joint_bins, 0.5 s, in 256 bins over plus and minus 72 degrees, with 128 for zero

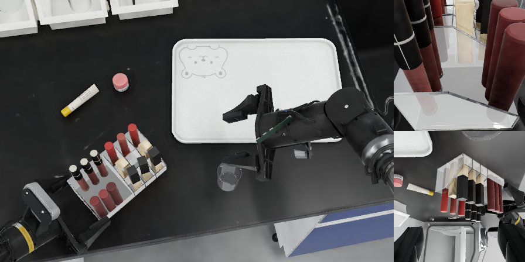R joints 5 94 -60 60 58 74, 328 -110 180, 22 75 -63, -97 21 -10, 61. L joints 12 116 -26 73 -62 -9, 306 177 33, 49 -76 -42, -84 -55 0, 97. Camera 0 8 968, 41 -7 -91, -17 -99 0

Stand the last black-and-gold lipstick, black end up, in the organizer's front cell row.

128 128 128 128 128 128 158 146 101 146 128 128 128 255
